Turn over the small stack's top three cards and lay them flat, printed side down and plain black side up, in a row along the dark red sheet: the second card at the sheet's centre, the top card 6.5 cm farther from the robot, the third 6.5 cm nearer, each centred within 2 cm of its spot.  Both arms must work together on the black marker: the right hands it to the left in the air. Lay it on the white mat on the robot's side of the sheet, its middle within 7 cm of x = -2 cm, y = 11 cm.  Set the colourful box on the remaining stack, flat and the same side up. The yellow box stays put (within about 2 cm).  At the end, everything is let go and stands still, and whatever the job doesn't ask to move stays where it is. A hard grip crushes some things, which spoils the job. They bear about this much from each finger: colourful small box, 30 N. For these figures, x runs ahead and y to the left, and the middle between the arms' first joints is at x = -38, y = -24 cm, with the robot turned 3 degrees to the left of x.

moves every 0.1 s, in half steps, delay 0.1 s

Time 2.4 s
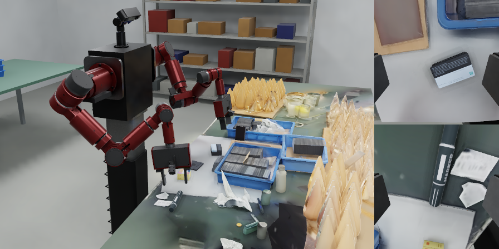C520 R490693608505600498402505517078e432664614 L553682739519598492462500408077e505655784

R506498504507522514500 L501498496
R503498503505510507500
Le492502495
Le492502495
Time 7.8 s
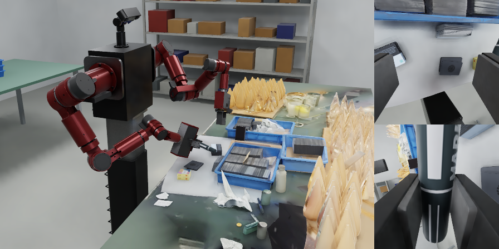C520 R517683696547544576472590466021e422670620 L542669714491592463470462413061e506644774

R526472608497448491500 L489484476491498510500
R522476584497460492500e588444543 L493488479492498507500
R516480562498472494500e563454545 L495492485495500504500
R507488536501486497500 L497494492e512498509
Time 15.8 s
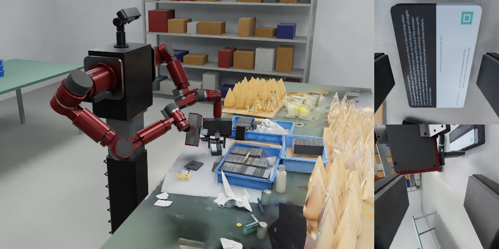C520 R517677707527544586487590459046e437661621 L540710736500600500400500500068e512655795

hold
hold
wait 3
R500500500500500500475 L500500500500500500481
R500500500500500500475 L500500500500500500481
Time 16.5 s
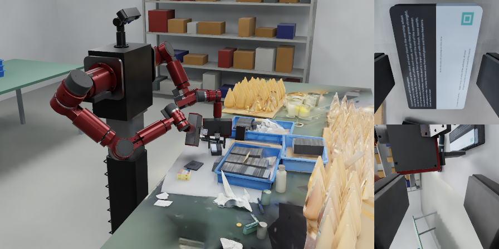C520 R517677707527544586487590459028e437661621 L540710736500600500400500500055e512655795

R500500500500500500489 L500500500500500500493
hold
hold
hold
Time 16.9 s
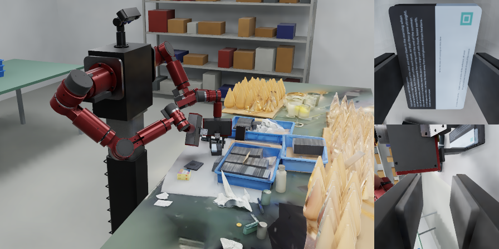C520 R517677707527544586487590459022e437661621 L540710736500600500400500500053e512655795

L500500500500500500506
L498474501
L497446499
L486436484488508502500
L470436470478514504500
L460446466470520505500
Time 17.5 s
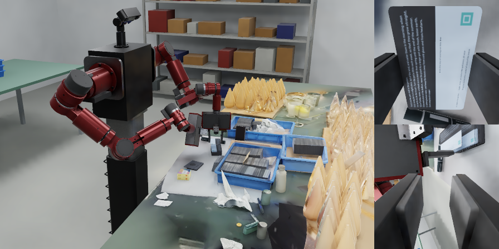C520 R517677707527544586487590459022e437661621 L535696732498599489400499508053e512655795

L452454460463524505500
L447456459462524507500
L445454458462524507500
L459464468472518504500
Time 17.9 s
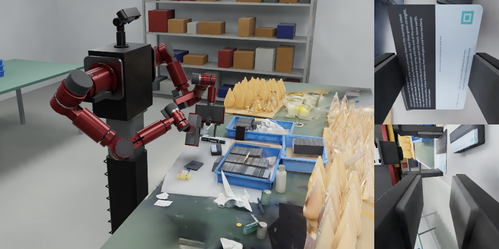C520 R517677707527544586487590459022e437661621 L524686723489593464403499526053e510659798

L468476477480512503500
L483488489490506502500
L497498499
hold
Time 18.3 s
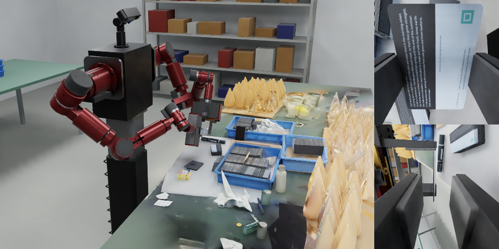C520 R517677707527544586487590459022e437661622 L521684721487590458405500530053e508660799

hold
R506506517500500500495
R512512532500500500495
R511514536500500500495
R508512535
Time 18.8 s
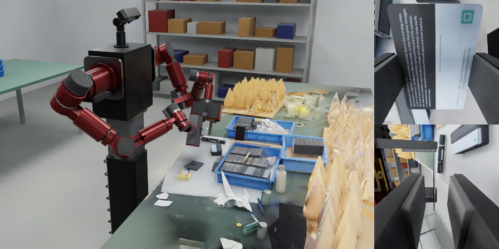C520 R519680712528543586487590459017e438660624 L521684721487590458405500530053e508660799

R504508524
R502504512
R501500504500500500495
R501500502500500500495
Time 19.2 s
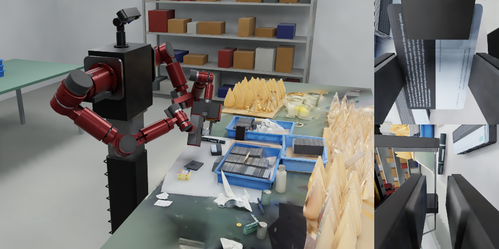C520 R520681716528544586487590459013e439660627 L521684721487590458405500530053e508660799

R500500500500500500495
R500500500500500500495
R500500500500500500495
R500500500500500500495
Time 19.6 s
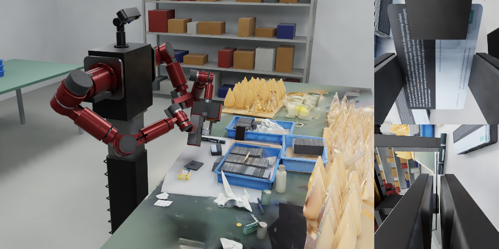C520 R520681716528544586487590459002e439660627 L521684721487590458405500530053e508660799

hold
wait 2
R500500500500500500506
R500500500506510521500 L500500500500500500526
R500500500512520540500 L500500500500500500526
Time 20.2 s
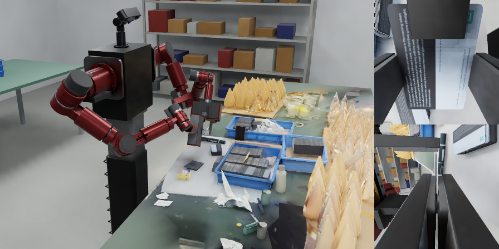C520 R519681716527544586479590461002e439660628 L521684721487590458405500530066e508660799

R503498501522534567500 L499500498500500500512
R500500500529546592500 L499502498
R500500500530548595500
R501500502531548593500e488510532 L498502501
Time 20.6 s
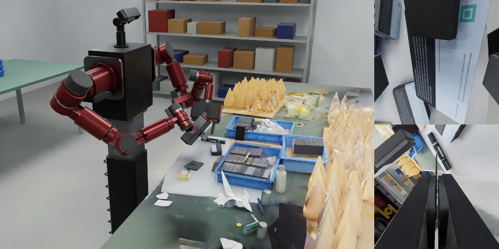C520 R520681715527544586421561493002e439660630 L521684721487590458405500530078e508660799

R499498503532550595500e487512534 L497504499
R498496505533550597500 L499504498
R499500503530548595500
R499500503530548595500 L499502498
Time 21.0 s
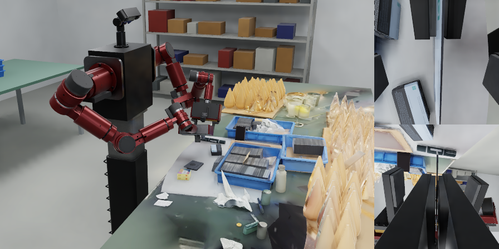C520 R520681715527544585410480539002e437662636 L521685721487590458405500530078e508661799

R501498502531548593500
R501498502531548593500 L499504498
R499500503529546592500
R499500503528546590500
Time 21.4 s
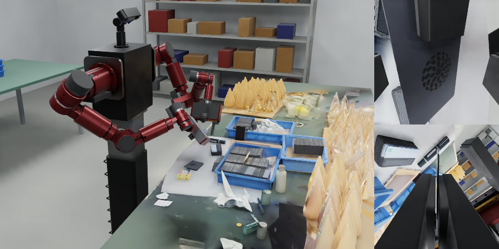C520 R520681716527544585457426552002e436662639 L521685720487590458405500530078e508661799

R500498500525538574500
R498498501521530558500
R501500502514520540500
R501500502508512523500
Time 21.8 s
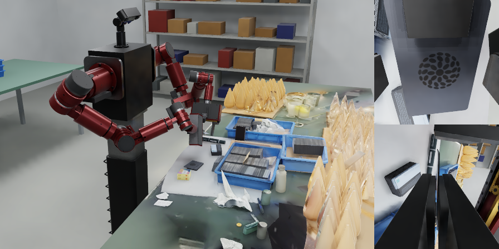C520 R520681716527543586508410543002e435662642 L521685720487590458405500530078e508661799

R500500500502506510500
hold
hold
hold
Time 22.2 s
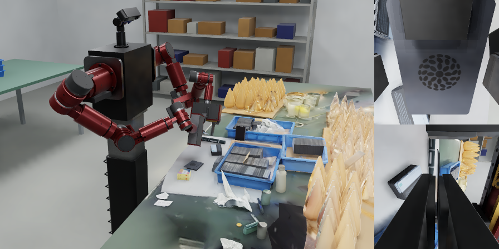C520 R520681716528544585513410542002e435662643 L521685720487590458405500530078e508661799

hold
R500500500500500500490 L496498501500500500488
L494498502500500500488
L496500501500500500478
L498500501500500500481
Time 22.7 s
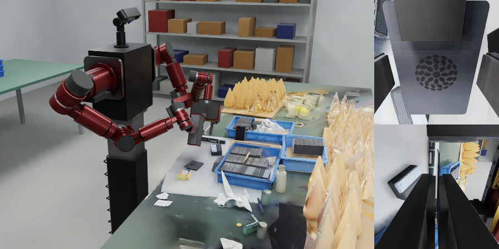C520 R520681716528544585513410542002e435662643 L520685721487590458405500530055e507661799

L500500500500500500493
hold
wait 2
R500500500500500500520 L500500500500500500506
R500500500500500500520
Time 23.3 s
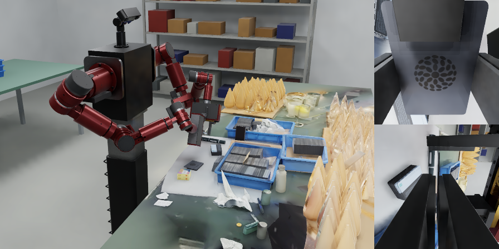C520 R520680716528544585513410542012e435662643 L520685721487590458405500530053e507661799

R500500500500500500509
hold
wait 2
R497496491 L514500527503498497500
R493492481 L529500551505498492500
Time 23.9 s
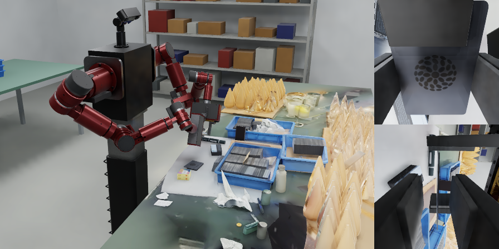C520 R519680715527544586513410542021e435663642 L521685723488590459405501530053e509660801

R492490471e495508470 L570504552509496484500
R490488465e495510463 L600508543513494478500
R492492467 L614506533513494478500
R494492477 L616506528512494479500
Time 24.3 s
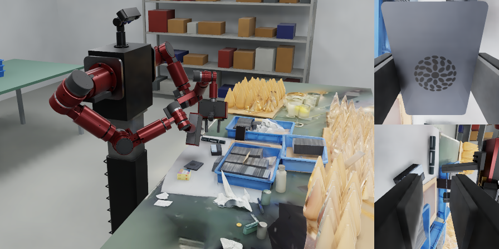C520 R517678709527544585513410542021e434664638 L539687732501594466405511528053e514657806

R498496488 L618504528512494479500
L616506528512494481500
L616504528512494481500
L616504528513494478500
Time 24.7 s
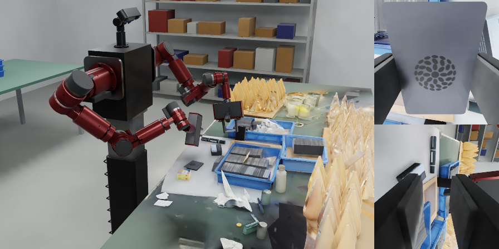C520 R517677708528544585513410542021e434665636 L564688737517595475406523525052e520649807

L616504526513494478500
L614504527512494481500
L614508527512494481500
L613510525513494478500
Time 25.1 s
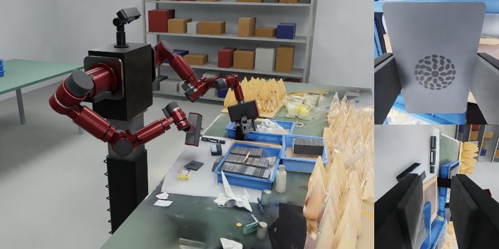C520 R517677708528544585513410542021e434665636 L589690743533593485410536524053e525641804

L588544521510496486500
L565578515504498494500
Re502500489 L531574510
Re502500487 L505556502
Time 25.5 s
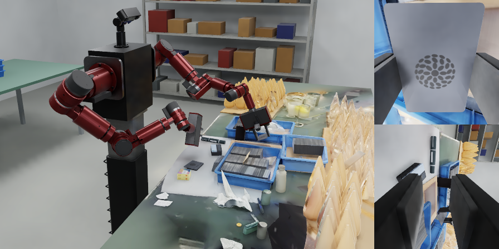C520 R517677708527544586513410542021e434665636 L604702746540591489412541524053e526637800

L497540499
L498528501
L500518500
L500512500
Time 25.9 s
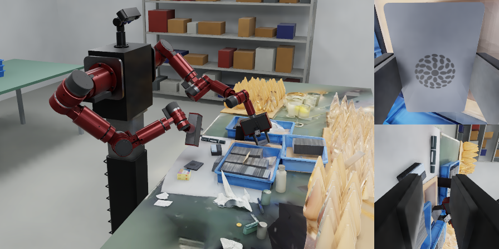C520 R517677708528544585513410542021e434665635 L604709746539591489412541524053e525638798

L500506500500500500514
L498502501500500500510
hold
hold
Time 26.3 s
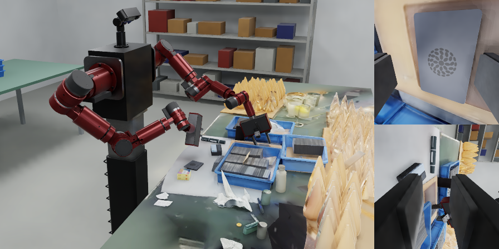C520 R517677708528544585513410542021e434665635 L603709746539591489412541524063e525638798

hold
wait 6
L495470498499498504505
L489440498502496510505
L472414493501492515500
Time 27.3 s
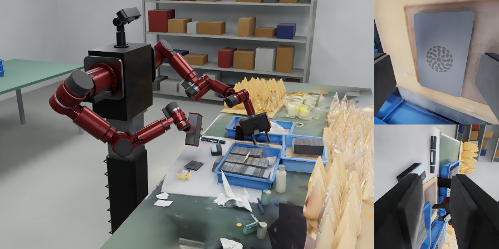C520 R517677708528544585513410542021e434665635 L602704747536593491410537522067e525636797

L453402487502488516500
L423442481502488516500
L398484475500490517500
L384510478500490519500
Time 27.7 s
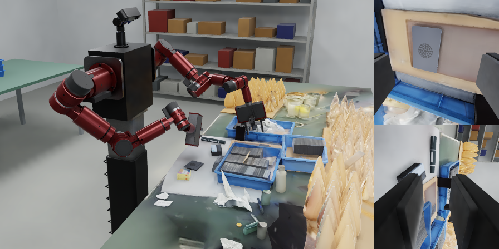C520 R517677708528544585513410542021e434665635 L583692743522597496403522513067e525636796

L384516478502490518500
L382518479502492518500
L381516477502492516500
L381516477502492516500
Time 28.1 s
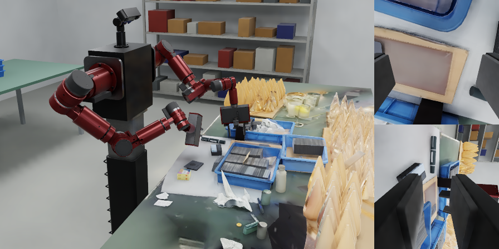C520 R517677708528544585513410542021e434665635 L561694740511599499401511506067e520645795

L381516477500492519500
L407514483501492515500
L431510486500494511500e465530481
L465504491
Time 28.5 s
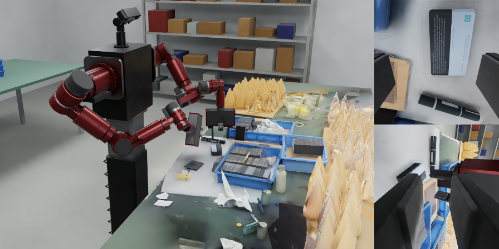C520 R517677708528544585513410542021e434665635 L541697736500600500400500500067e513652792

L487502494
hold
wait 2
L500516500
L500532500
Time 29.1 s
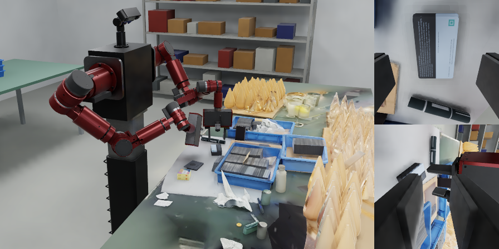C520 R517677708528544585513410542021e434665635 L540698736500600499400500500067e511654791

L499550503
L499560503
L499546503
L499528503
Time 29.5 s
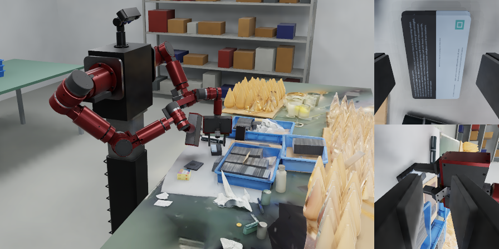C520 R517677708528544585513410542021e434665635 L540709736500600499400500500067e509656793

L500514500
L499508503
hold
hold
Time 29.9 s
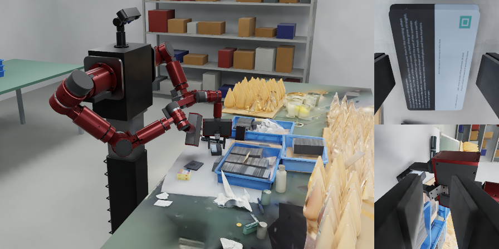C520 R517677708528544585513410542021e434665635 L540711736499600500400499500067e509657793

hold
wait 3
L500500500500500500481
L500500500500500500481
L500500500500500500493
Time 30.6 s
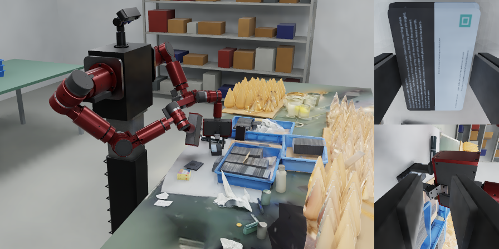C520 R517677708528544585513410542021e434665635 L540711736499600500400499500053e509657793

hold
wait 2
L499472498500500500507
L499446498
L485436482489508500500
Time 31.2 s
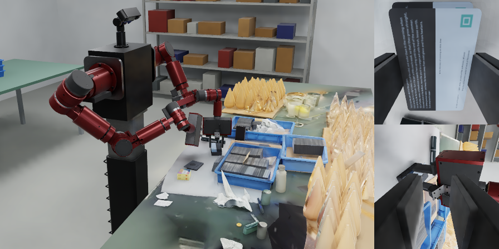C520 R517677708528544585513410542021e434665635 L539705736499600500400499500053e509657793

L470436470477514502500
L457444464470520505500
L452450460464524507500
L447454459462524507500
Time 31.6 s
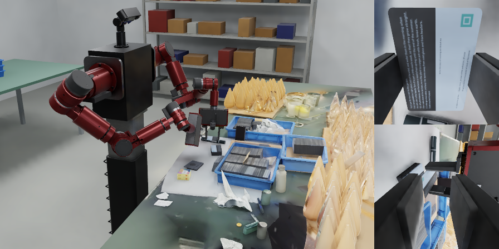C520 R517677708528544585513410542021e434665635 L531693728495598479401498515053e508658794

L447454459462524507500
L458464466472518504500
L470472477480512503500
L483486489488508502500
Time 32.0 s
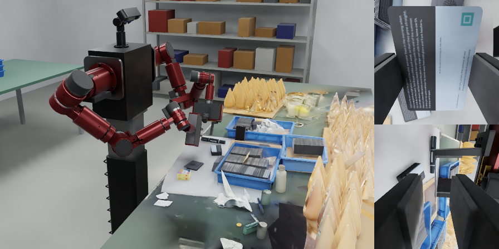C520 R517677708528544585513410542021e434665635 L522685721487590459404500529053e505662796

L495496498
hold
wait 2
R506508517500500500495
R512514534500500500495
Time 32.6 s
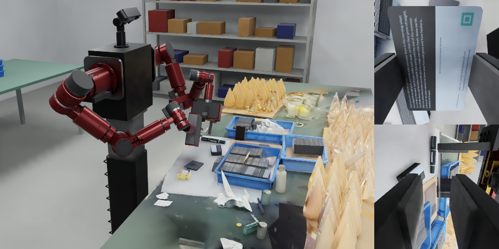C520 R518678710528544585514410542018e435664636 L521684721487590458405500531053e505662796

R512514538
R510512535
R506508523
R502504512
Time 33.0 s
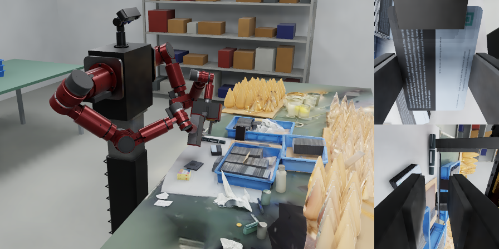C520 R520680715528544585514410542018e436662639 L521684721487590458405500531053e505662796

R501502504500500500495
R501500502500500500495
R501500502500500500493
R500500500500500500494
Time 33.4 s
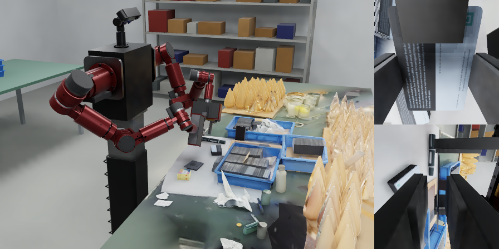C520 R520681716528544586514410542009e436662639 L521684721487590458405500531053e505662796

R500500500500500500495
R500500500500500500495
hold
hold
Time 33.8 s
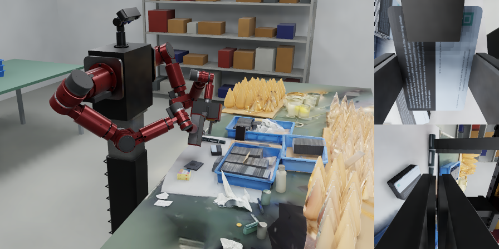C520 R520681716528544585513410542002e436662639 L521684721486590458405500531053e505662796

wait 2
R500500500494488479500 L500500500500500500520
R500500500487478458506 L500500500500500500520
R500502500478466432500 L500502500500500500507
R500500500470454411500
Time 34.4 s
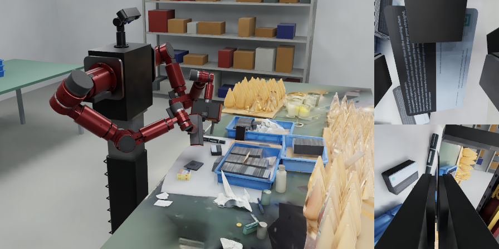C520 R520681716528543586477416550002e437662638 L521684721486590458405500531073e505662796

R499500498468452405500 L499502498
R501500497469450403500
R499502498469450403500 L500504500
R501502497468452405500
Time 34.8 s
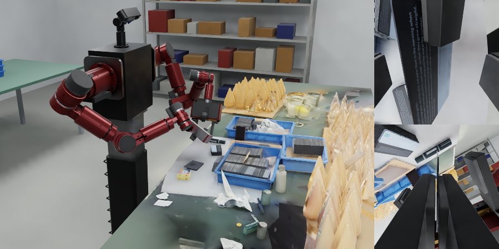C520 R520681716527543586410481538002e438661634 L521684721486590458405500530073e504662796

R501502497468452405500 L499502498
R501502497469450403500 L499502498
R499502498469450403500 L499502498
R499502498468452405500 L499504498
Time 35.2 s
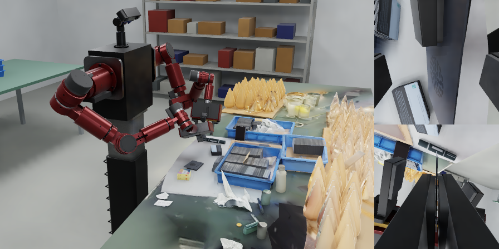C520 R520681716527543586412547504002e439660631 L521685721487590458405500530073e504662796

R499500498469454409500e499500498
R501500497472454410500e500500500
R501498502477462425500
R500500500480470439500
